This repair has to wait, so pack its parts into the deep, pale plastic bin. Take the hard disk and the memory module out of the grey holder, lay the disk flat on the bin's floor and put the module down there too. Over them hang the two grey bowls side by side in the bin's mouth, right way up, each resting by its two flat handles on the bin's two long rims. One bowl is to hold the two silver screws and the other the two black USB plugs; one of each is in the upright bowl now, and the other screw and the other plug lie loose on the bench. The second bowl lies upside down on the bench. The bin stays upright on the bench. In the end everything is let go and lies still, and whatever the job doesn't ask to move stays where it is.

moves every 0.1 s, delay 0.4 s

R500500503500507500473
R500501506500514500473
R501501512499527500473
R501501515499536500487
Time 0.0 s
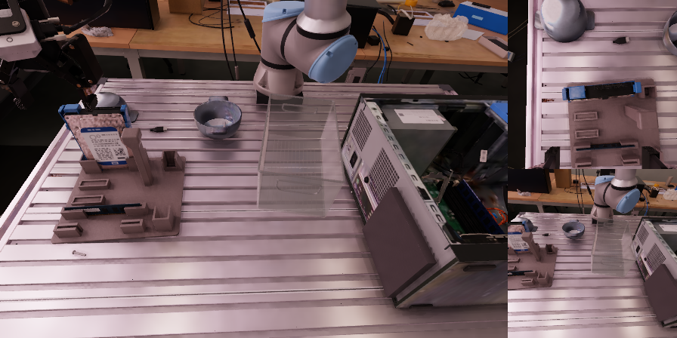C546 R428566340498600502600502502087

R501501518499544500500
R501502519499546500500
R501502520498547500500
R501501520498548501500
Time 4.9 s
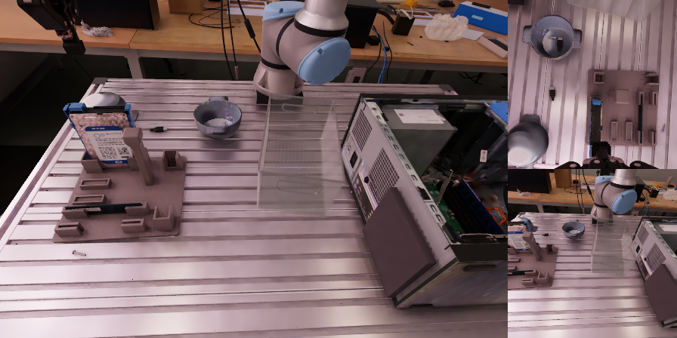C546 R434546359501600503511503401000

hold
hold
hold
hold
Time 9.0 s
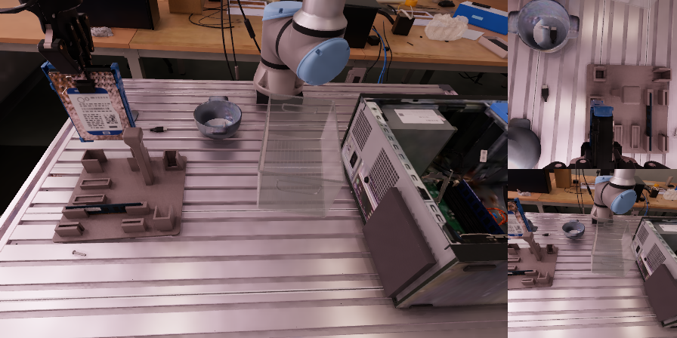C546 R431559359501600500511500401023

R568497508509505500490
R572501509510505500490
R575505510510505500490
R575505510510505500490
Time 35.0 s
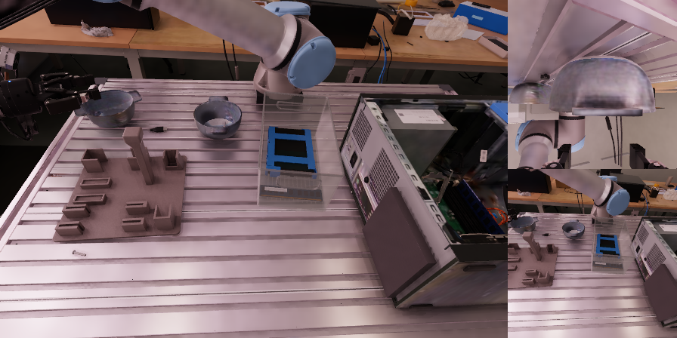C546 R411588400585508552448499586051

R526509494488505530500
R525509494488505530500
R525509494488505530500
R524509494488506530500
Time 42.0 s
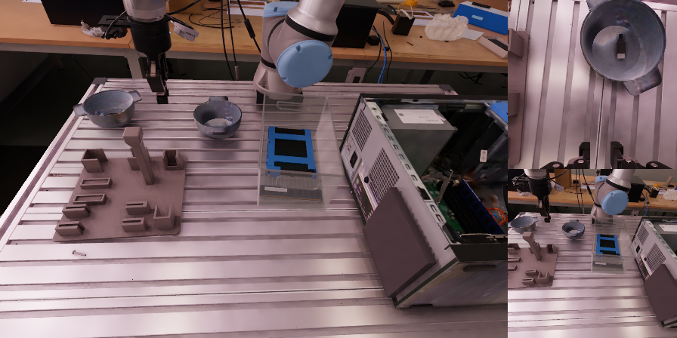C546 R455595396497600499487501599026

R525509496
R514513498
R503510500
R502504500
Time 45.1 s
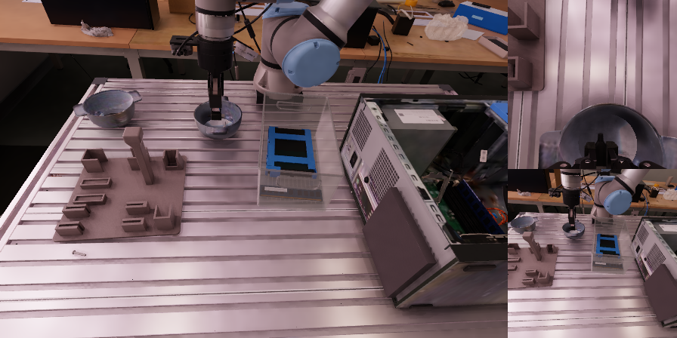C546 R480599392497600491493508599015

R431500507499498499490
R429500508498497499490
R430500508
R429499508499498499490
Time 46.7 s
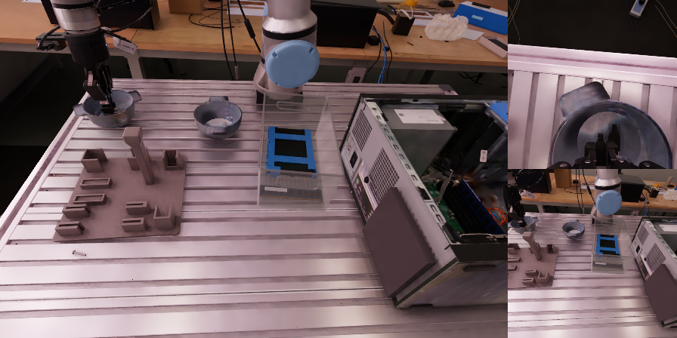C546 R412609399502599488486512598015

R500499499500500500506
hold
hold
hold
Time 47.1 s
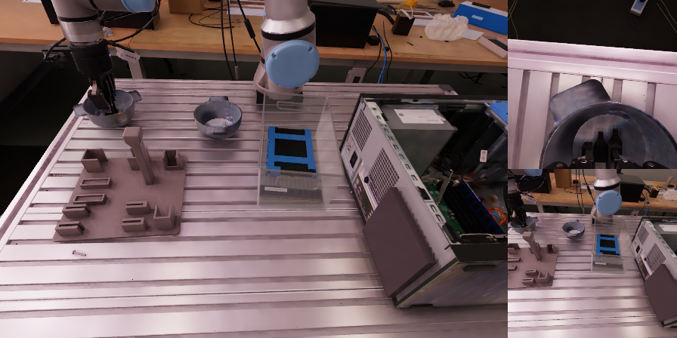C546 R412612399502599488486512598027

R500490500
R500479500
R500464501
R500458502500501500500
R501465514502509500500
R503477525504516500500
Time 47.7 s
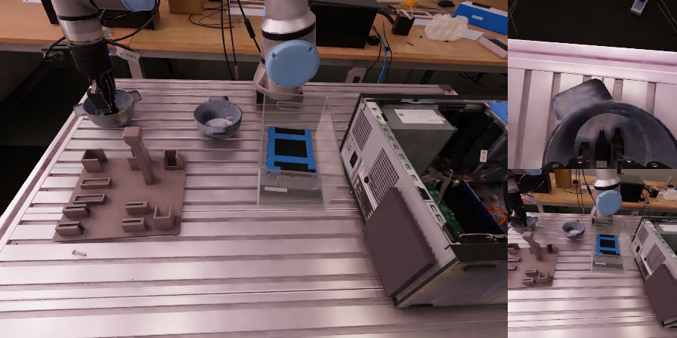C546 R412609399502599488486512598027

R505492535505522500500
R507498537505523500500
R505502531504519500500
R504501523504514500500
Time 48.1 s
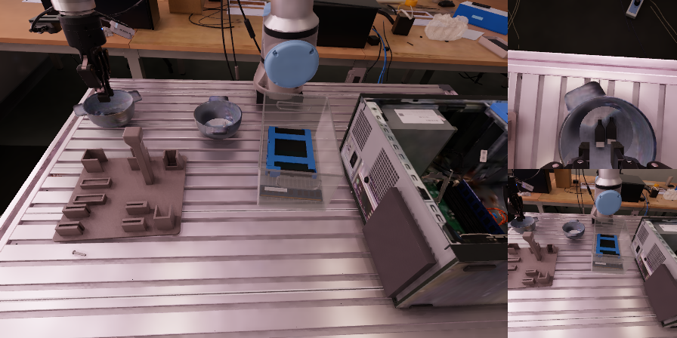C546 R413597403501600490495510599027

R502500511502507500500
R501500504501503500500
hold
hold
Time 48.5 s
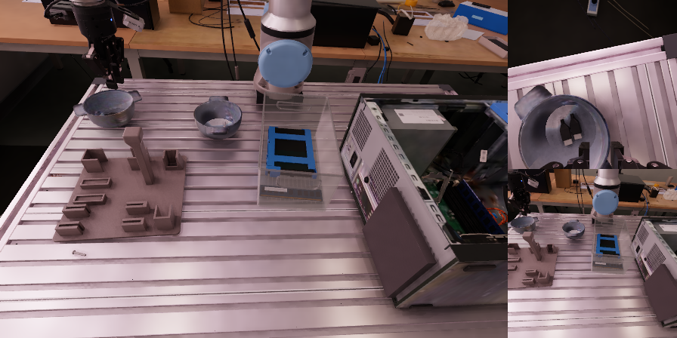C546 R415596414499600496519504598027

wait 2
R500511499
R500523498
R501527499
R501524499
R501513500500501500474
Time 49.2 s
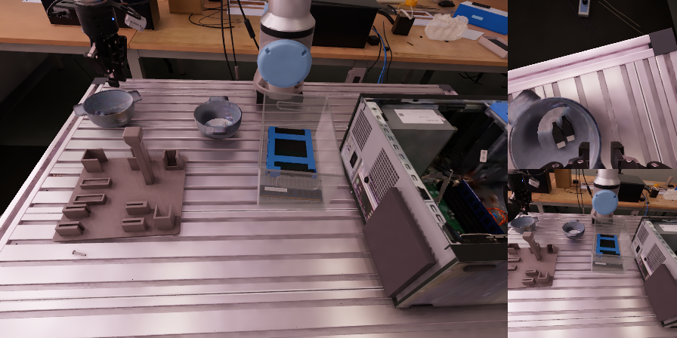C546 R415597415499600497522503598027

R501507500500501500474
R500501500500500500474
R500501500500500500488
R500500500500500500495
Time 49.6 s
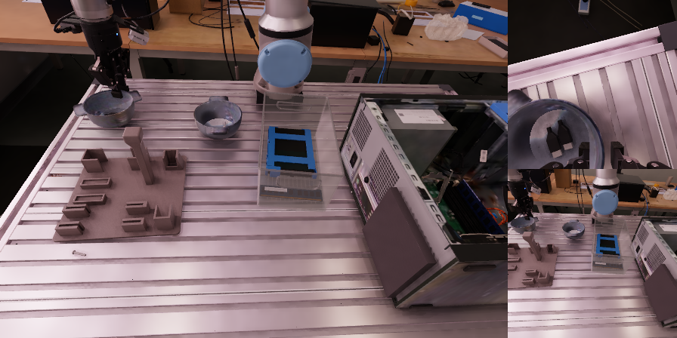C546 R415605415499600497522503598027

R500500500500500500495
R501500500500500500495
R502490500
R503480499
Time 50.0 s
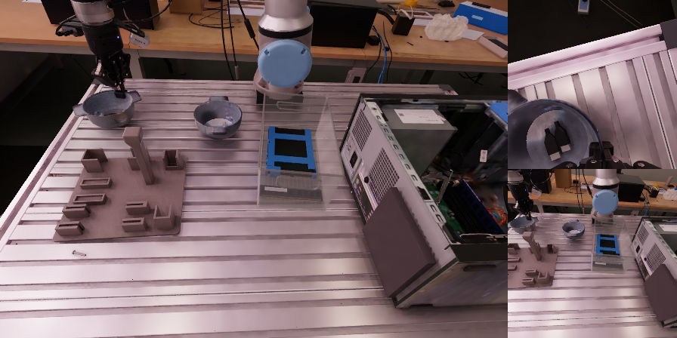C546 R415606415499600497522503597006

R515472492500502500495
R526473486500504500495
R545476477500507500495
R555478473500509500495
R563479469500510500495
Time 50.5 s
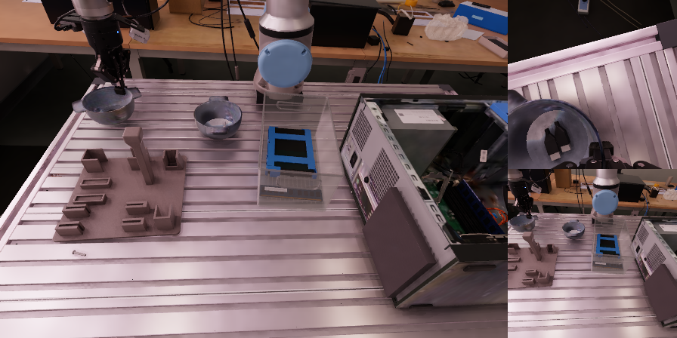C546 R417600414499600497523503597006

R562480470500510500495
R562480470500509501495
R562480470500509501495
R562480469500509500495
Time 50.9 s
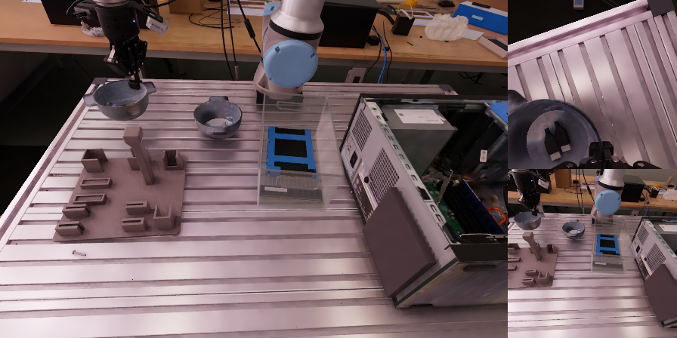C546 R435592405499600497533503594006

R562481470500510500495
R562481470500509500495
R563480470500509500495
R563480469500509500495
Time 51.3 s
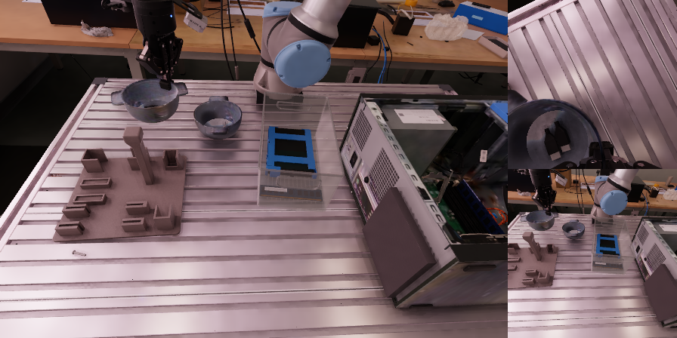C546 R458585394498600497544504590006

R562479469500510501495
R561480470500510501495
R561479470500509500495
R562479470500509500495
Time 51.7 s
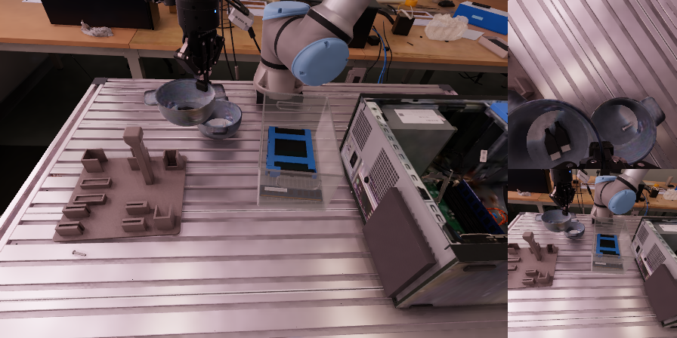C546 R482578383499600497554503584006

R562480469500509500495
R562481470500510500495
R562480469500510500495
R554488473500508500495
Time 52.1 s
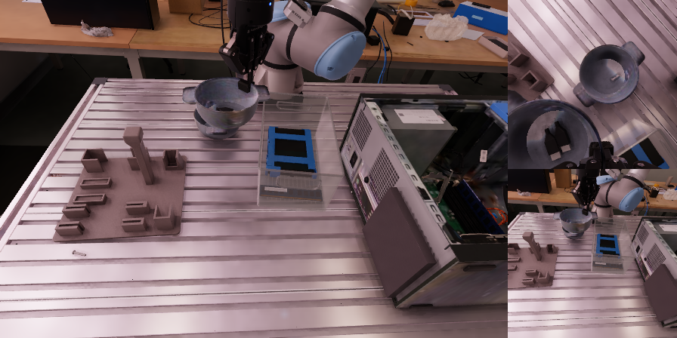C546 R505570371498600497564504577006

R546497477500507500495
R529511486500504500495
R519519491500503500495
R507522496
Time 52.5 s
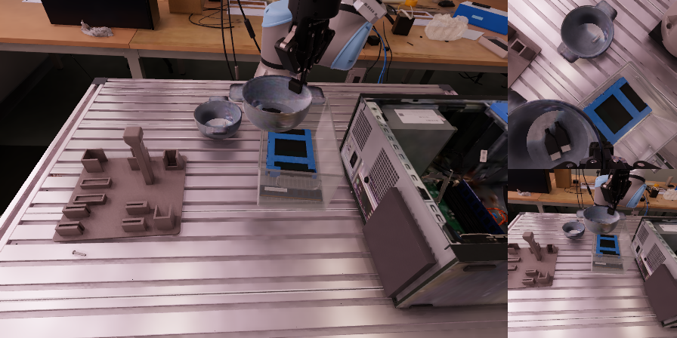C546 R527564361497600498573503569006

R503519498
R500510500
R500504500
hold
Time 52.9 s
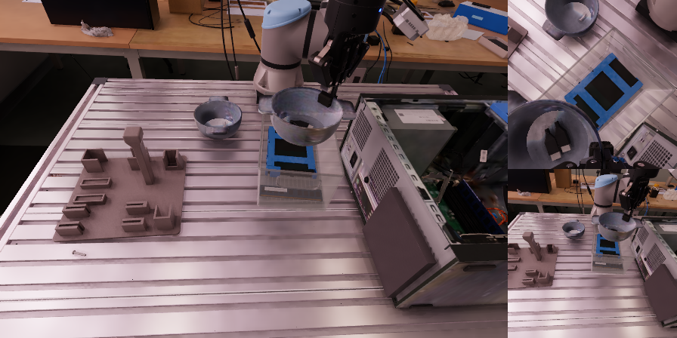C546 R535569357497600498575503566006

hold
R500509500
R500518499
R500529500
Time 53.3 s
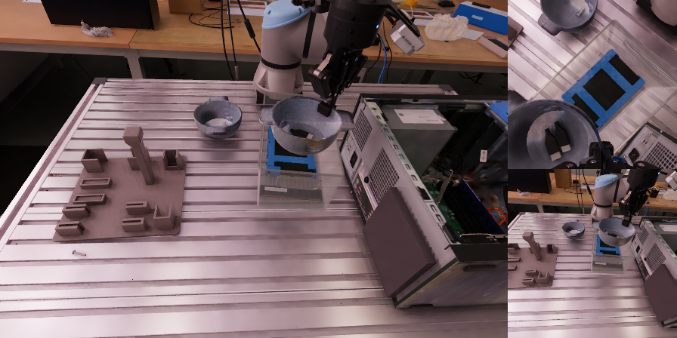C546 R535572356497600498575503566006

R500533499
R500529500
R500522500
R500515501
R500514501
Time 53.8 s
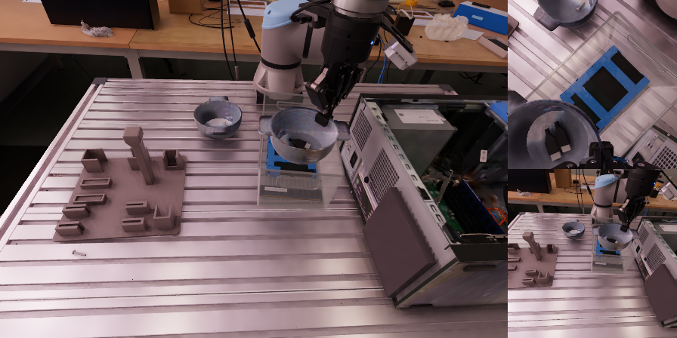C546 R535580356497600498575503566006

R500507500500500500517
R500502500500500500517
R500499500500500500517
R499499500500500500507
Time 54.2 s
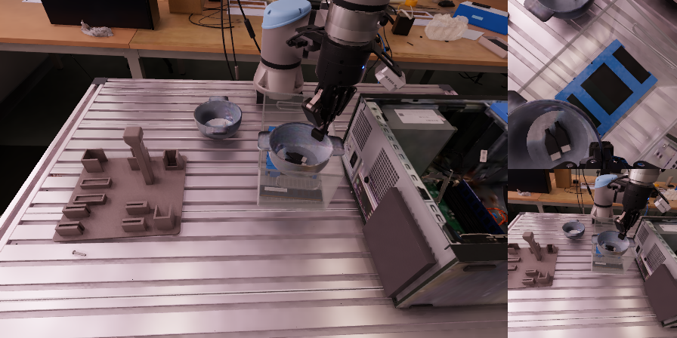C546 R535587356497600498575503566006

hold
hold
hold
hold
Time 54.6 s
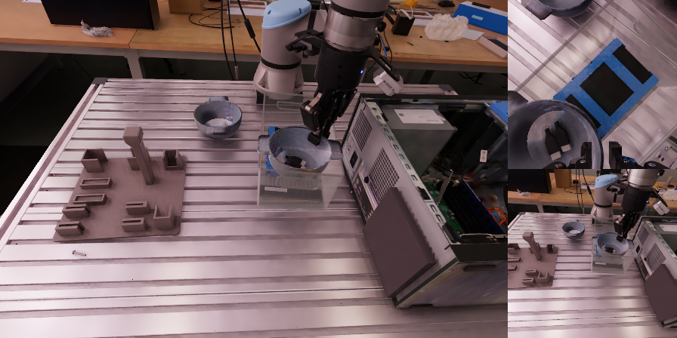C546 R535588356497600498575503566022

R500489500
R500477499
R495463497
R490457495500498500500
R476464489500495500495
R467475484500492500495
R452496478500490500495
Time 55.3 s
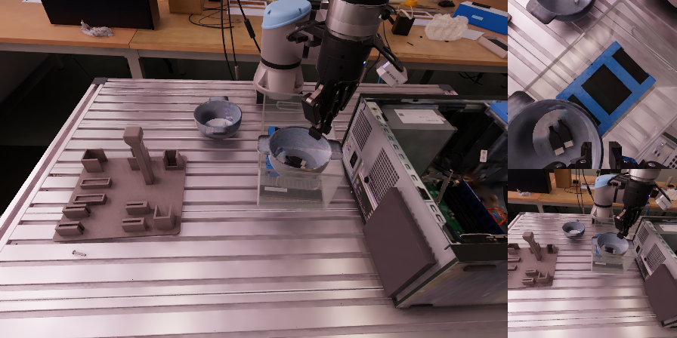C546 R535581356497600498575503566022

R444508474500488500500
R436518471501486500500
R436519470501486500500
R436520471501486500500
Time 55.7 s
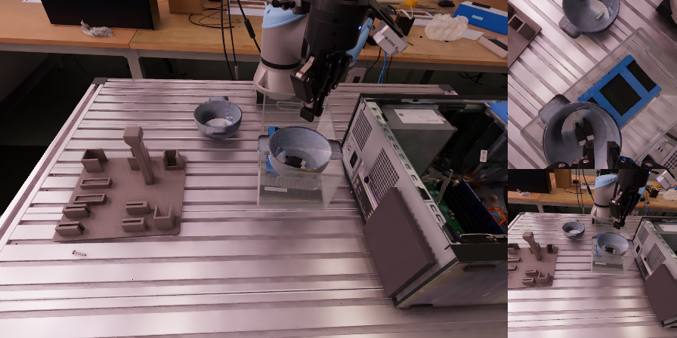C546 R524571351498600498569503572017

R435520471500486500500
R435519471501486499500
R435520470501486499500
R436520470501486499500
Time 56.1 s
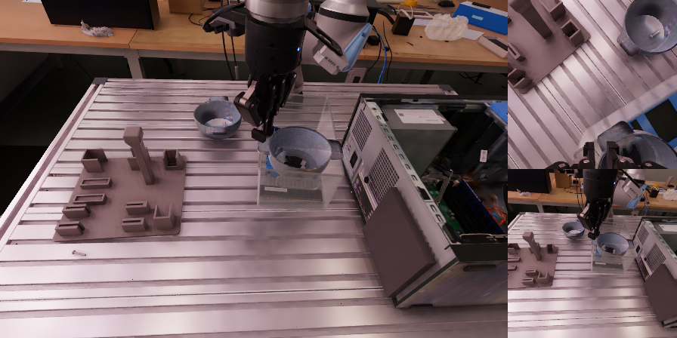C546 R501577340498600498556503583017

R436520470500486500500
R436520470500486500500
R436520470501486500500
R435521471501486500500
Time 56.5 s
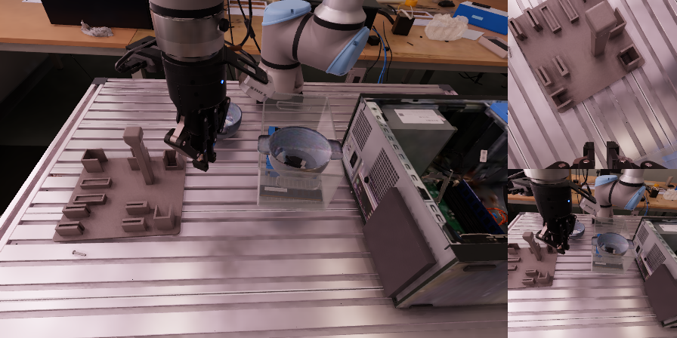C546 R477584329499600499540502592017

R435520471501486500500
R438521472501487499500
R441521473501487499500
R457525481501491499500
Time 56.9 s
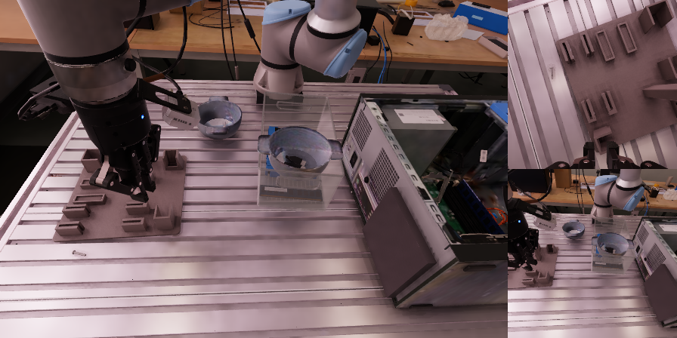C546 R453591317499600499523501597017

R472528488500493500500
R488525495
R494521498
R499512500
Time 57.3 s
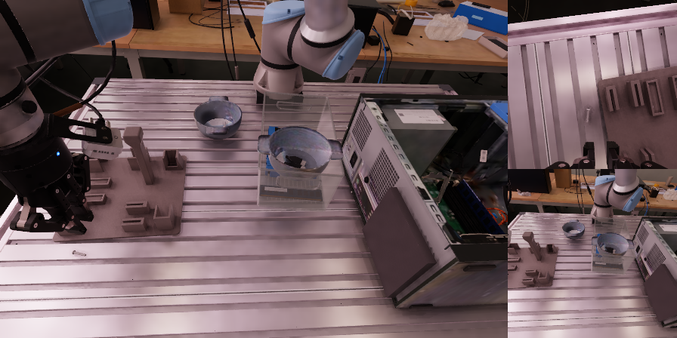C546 R432599307500600500507500600017

R500507501
R500502501
hold
hold
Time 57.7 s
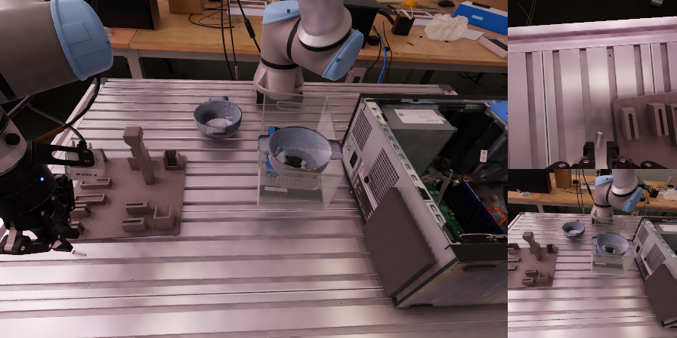C546 R429606306500600499504501600017

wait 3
R500503500500506500500
R500506500501511500500
R500515500501511500500
R500521499500507500500
R500521499
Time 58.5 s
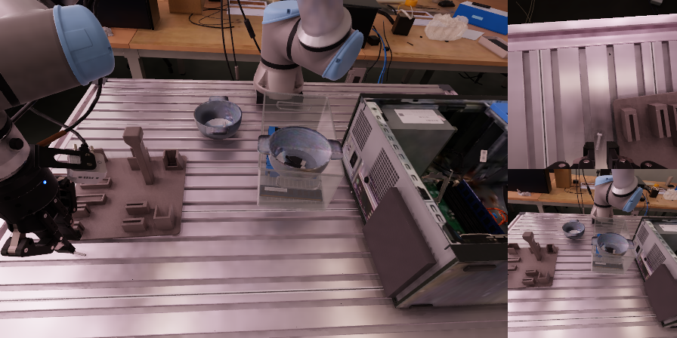C546 R429607306500600500505500600017

R501517499
R500509500500500500483
R500505500500500500483
R500501500500500500483
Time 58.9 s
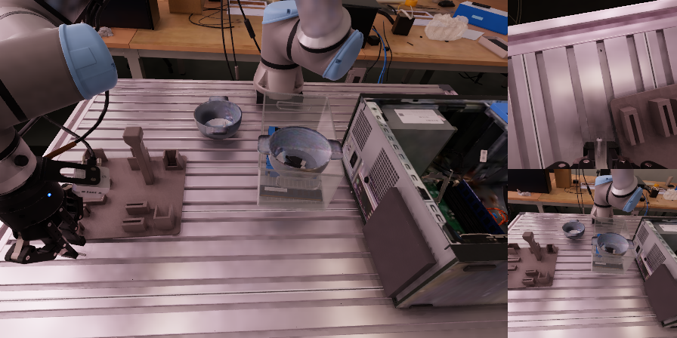C546 R429613306500600500516500599017

R501501500500500500495
R501501500500500500495
R501501500500500500495
R501489500
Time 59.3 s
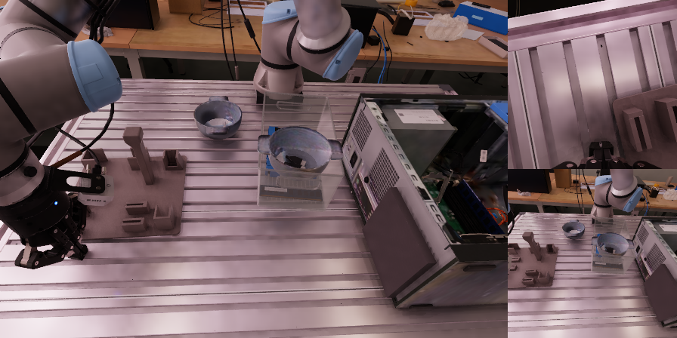C546 R429615306500600500516500599005

R501478500
R500455500
R499440499
R500430501
R501430502
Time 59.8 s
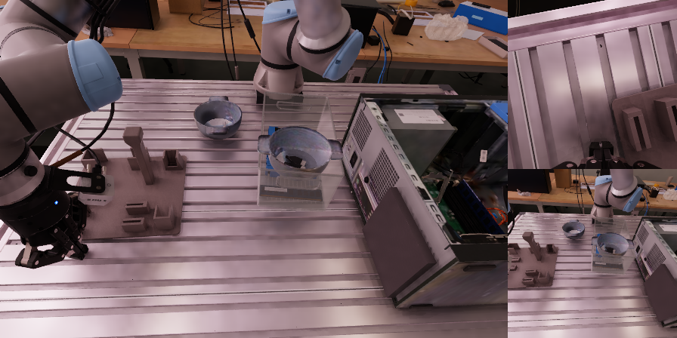C546 R429613306500600500516500599005

R507438512
R512447519
R521463535
R527473543
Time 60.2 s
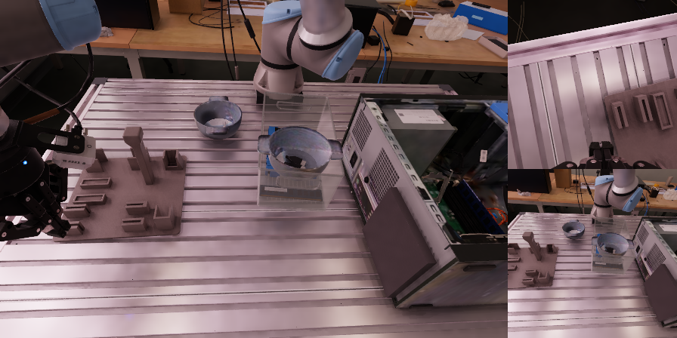C546 R429591307500600500516500599005

R533485555
R535489558
R537493562
R537492561
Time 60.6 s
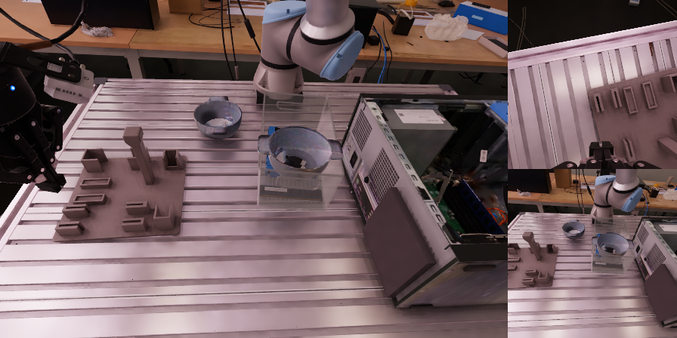C546 R436575318500600500516500599005

R537493561
R537492561
R537493562
R537493562
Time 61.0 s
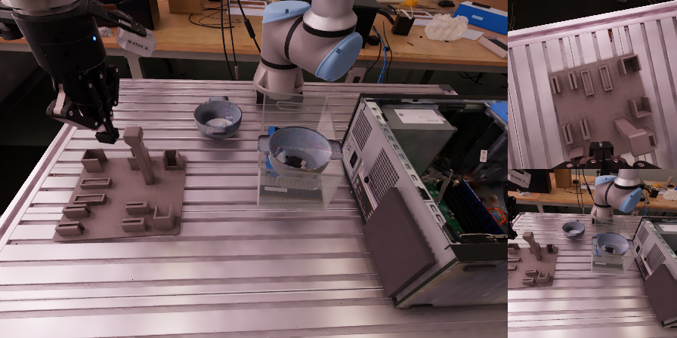C546 R449573340500600500516500599005

R537494561
R538494561
R536499558
R533503554
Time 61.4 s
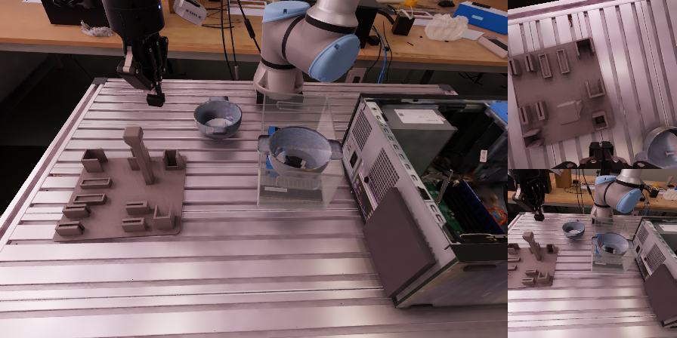C546 R463571363500600500516500599005

R526518542
R521529533
R512547520
R506557511
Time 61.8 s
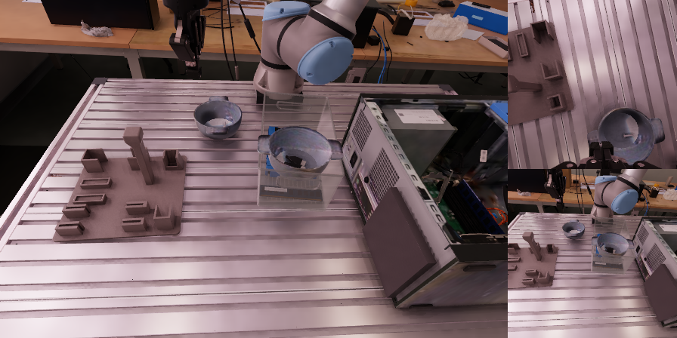C546 R476570385500600500516500599005

R502565503
R502566501
R501557500
R501548500
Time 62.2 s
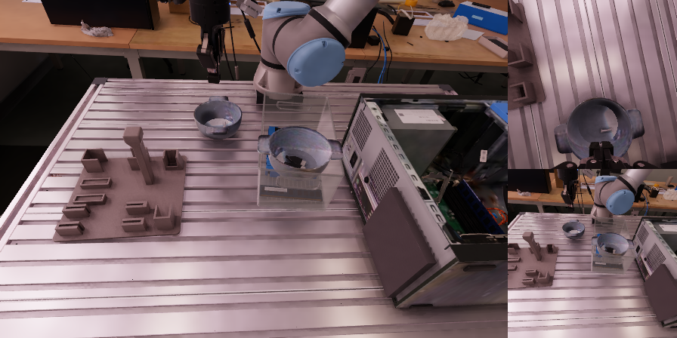C546 R481585394500600500516500599005

R500532499
R501524500
R500510500501500500517
R500503500501500500517
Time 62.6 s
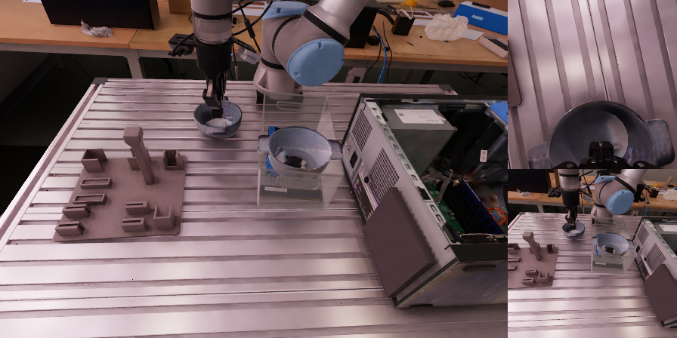C546 R481607394500600500516500599005

R499498499500500500517
R500499499500500500507
hold
hold
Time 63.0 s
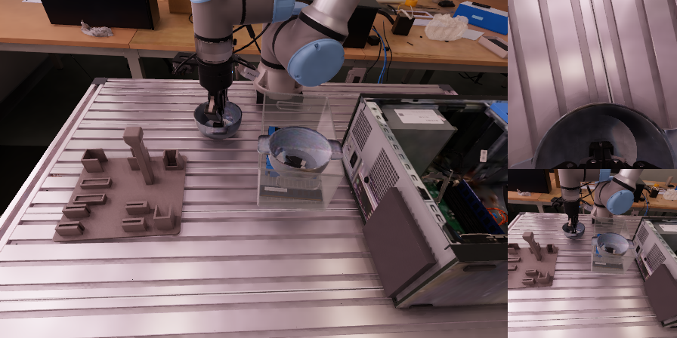C546 R481613394500600501516499599015

hold
hold
R499488500
R500476500
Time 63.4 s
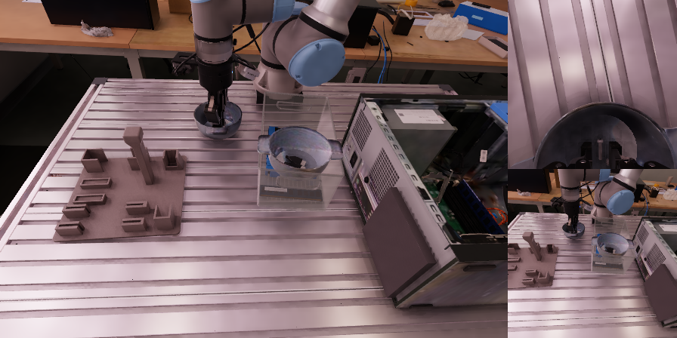C546 R482612394500600501516499599022

R498460499500502500500
R498454497500504500500
R490465489500517500500
R484482482501528499500
R480497478502535499500
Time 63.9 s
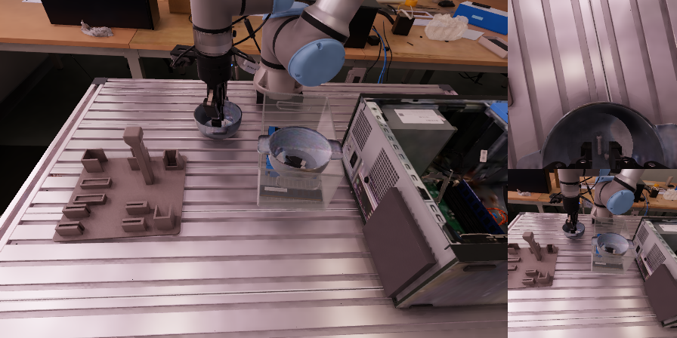C546 R482605394500600501517499599022

R481500479502533499500
R486502484502526499500
R490501488501519499500
R495501494501509500500
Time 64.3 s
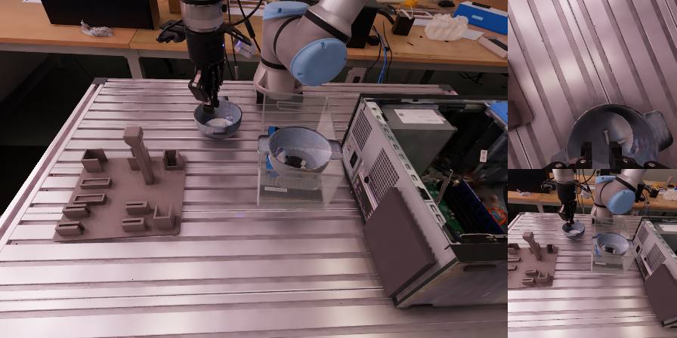C546 R476596389501600501545498589022

R498500498500503500500
hold
hold
hold
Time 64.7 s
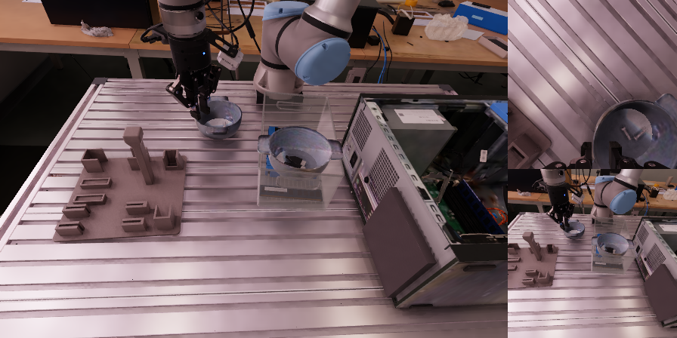C546 R472596384503600503567496574022

hold
R501512500
R501523499
R502528500
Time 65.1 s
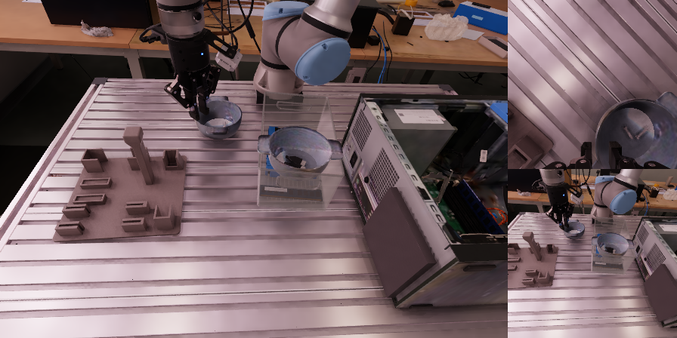C546 R472596384503600503567496574022

R501523500
R501513500500499500478
R501507500500499500478
R501501500500499500478
R500501501500500500493
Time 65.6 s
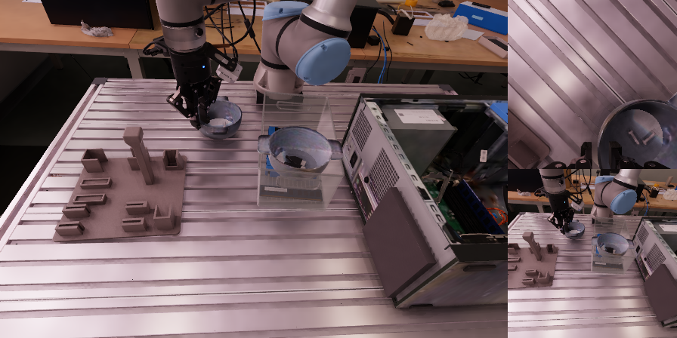C546 R472604384503600502567496575022

R501501501501500500495
R501501501501500500495
R501490500501500500495
R501479500
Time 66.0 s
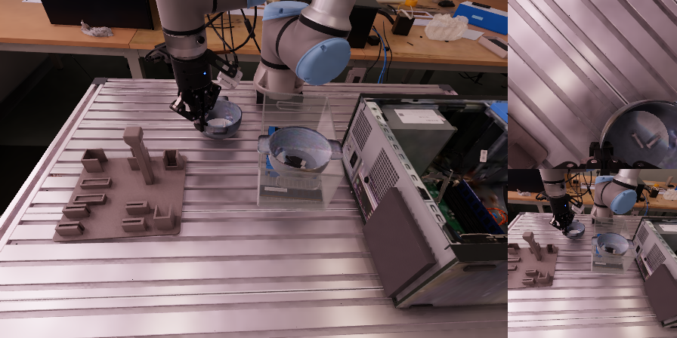C546 R472605383502600502566497575005

R499457500
R499444500
R503437499499497500495
R509440497499494500495
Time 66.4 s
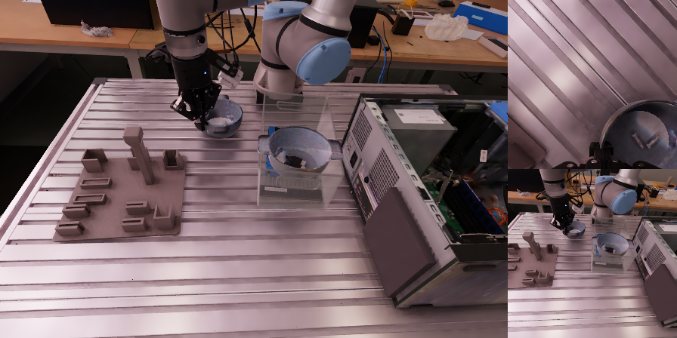C546 R473602384503600503566496575005

R522451494500486500495
R531459491500480501495
R547475487500469500495
R556484484500464500495
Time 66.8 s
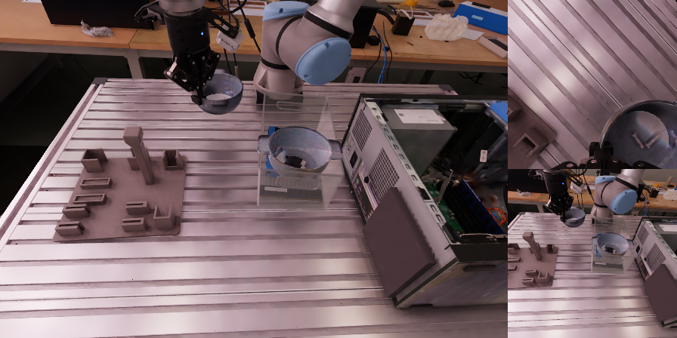C546 R474582383503600503564496577005

R565493482500458500495
R567495482500457501495
R568497482500455500495
R569497482500456500495
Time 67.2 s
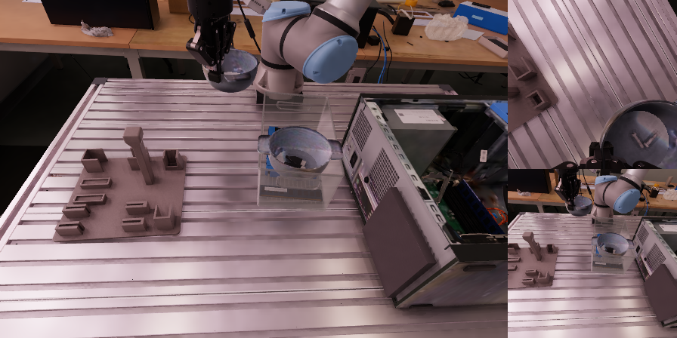C546 R489570379502600504534496594005

R564497482500458500495
R562497483500460500495
R549500486500468500495
R539503489500475500495
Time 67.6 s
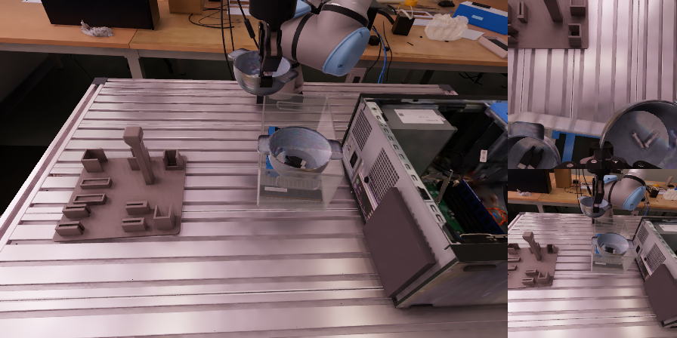C546 R514569373499600504478496598005

R520508494500487500495
R510511497500493500495
R501508500
R501504500
